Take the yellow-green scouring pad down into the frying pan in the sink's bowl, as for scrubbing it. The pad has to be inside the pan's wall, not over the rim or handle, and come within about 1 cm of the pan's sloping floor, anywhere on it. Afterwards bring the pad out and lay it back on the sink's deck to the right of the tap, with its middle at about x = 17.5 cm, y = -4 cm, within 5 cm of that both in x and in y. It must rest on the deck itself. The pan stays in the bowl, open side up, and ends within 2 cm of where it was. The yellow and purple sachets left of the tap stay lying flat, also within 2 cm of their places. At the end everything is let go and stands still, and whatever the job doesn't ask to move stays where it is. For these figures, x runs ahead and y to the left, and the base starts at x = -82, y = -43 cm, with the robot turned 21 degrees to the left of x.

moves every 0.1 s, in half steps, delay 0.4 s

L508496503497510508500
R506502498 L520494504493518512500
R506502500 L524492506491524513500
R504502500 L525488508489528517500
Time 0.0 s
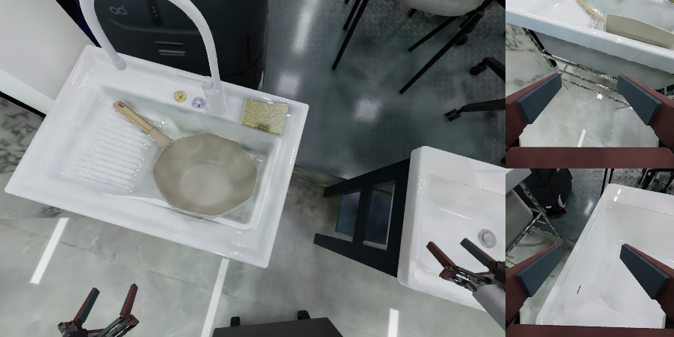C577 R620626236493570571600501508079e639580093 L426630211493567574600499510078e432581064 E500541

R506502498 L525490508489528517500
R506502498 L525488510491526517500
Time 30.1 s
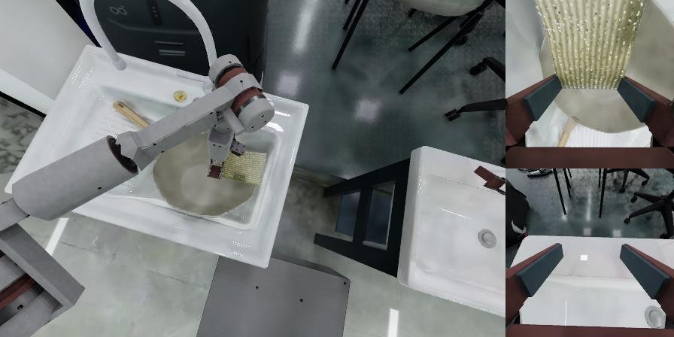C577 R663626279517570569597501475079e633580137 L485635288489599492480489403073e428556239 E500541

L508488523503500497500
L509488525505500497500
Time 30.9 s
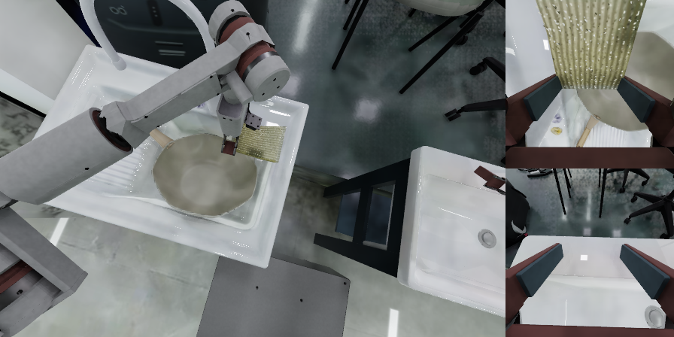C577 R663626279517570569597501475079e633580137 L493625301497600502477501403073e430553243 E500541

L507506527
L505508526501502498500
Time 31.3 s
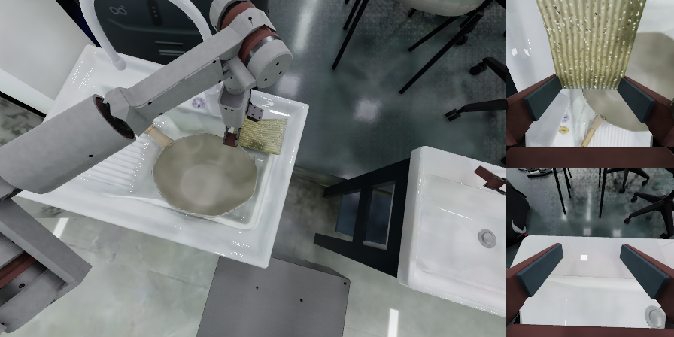C577 R663626279517570569597501475079e633580137 L494625306498600503477503403073e432551244 E500541

L506506523502500499500
L505512519
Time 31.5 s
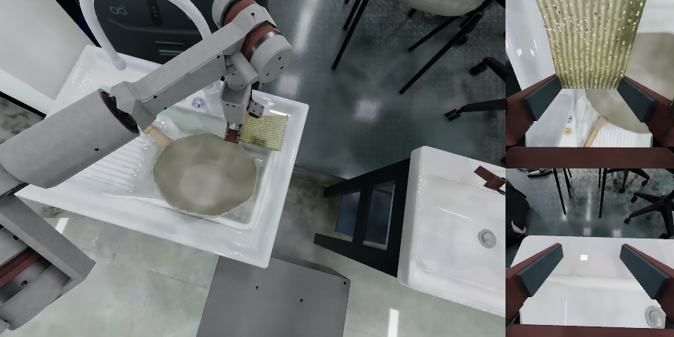C577 R663626279517570569597501475079e633580137 L495626309499600504476504403073e433550245 E500541

L505518517
L502518516
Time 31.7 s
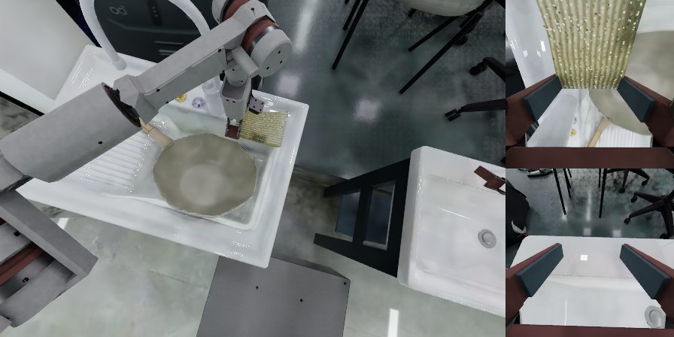C577 R663626279517570569597501475079e633580137 L495627312499600505476504403073e434549246 E500541

L504516514
L504516514
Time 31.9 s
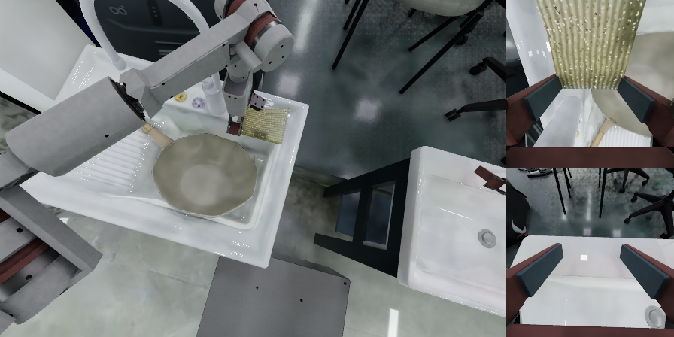C577 R663626279517570569597501475079e633580137 L496628314500600505476505403073e436549247 E500541

L504512514
L501510512
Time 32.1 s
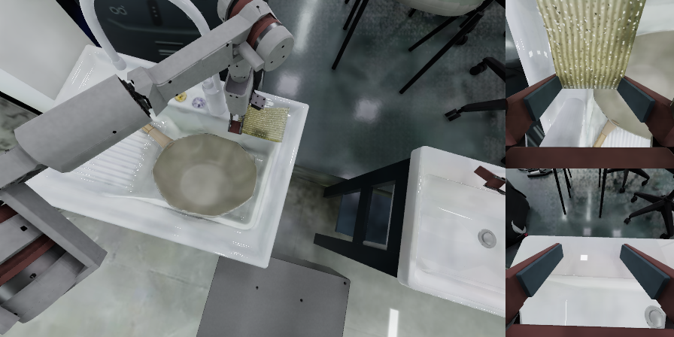C577 R663626279517570569597501475079e633580137 L496630315500600505476505403073e437548247 E500541

L503510510
L502510508501500498500
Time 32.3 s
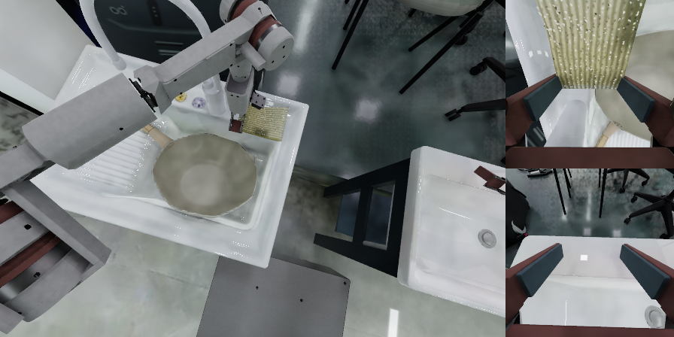C577 R663626279517570569597501475079e633580137 L497632317500600505477505403073e439547248 E500541

L502510508
L500510506
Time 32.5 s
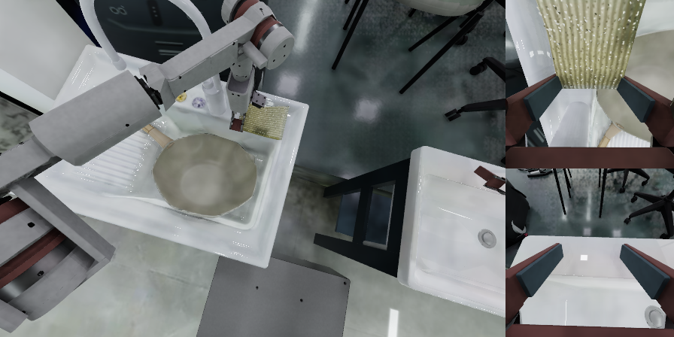C577 R663626279517570569597501475079e633580137 L497633318500600505477505403073e440547248 E500541

L502508506
L503506503
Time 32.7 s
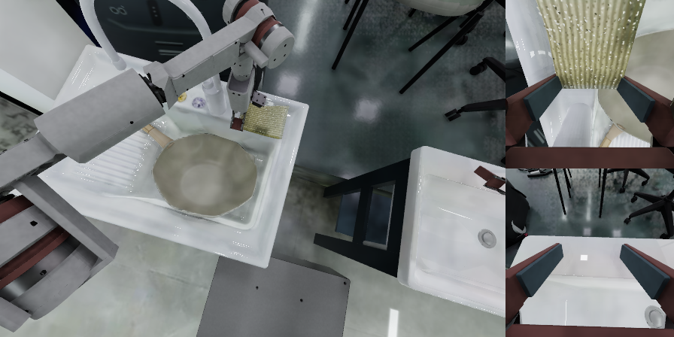C577 R663626279517570569597501475079e633580137 L498634319501600506477506403073e441547249 E500541

L501506502
L501506502
